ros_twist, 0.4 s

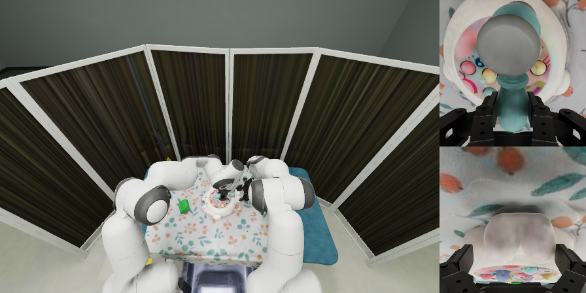R 524 -130 52, -15 69 -70, -98 -22 -1, 85. L 468 -15 128, 3 29 -96, -96 -26 -11, 30. Camera -96 -54 1139, 70 4 -72, 3 -100 -3

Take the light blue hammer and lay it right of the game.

right_twist: {linear: {x: -0.032, y: -0.053, z: 0.102}, angular: {x: 0.10, y: 0.02, z: -0.03}}
right_gripper: {position: 0.085}
left_twist: {linear: {x: 0.006, y: -0.089, z: -0.002}, angular: {x: -0.24, y: -0.06, z: -0.03}}
left_gripper: {position: 0.000}
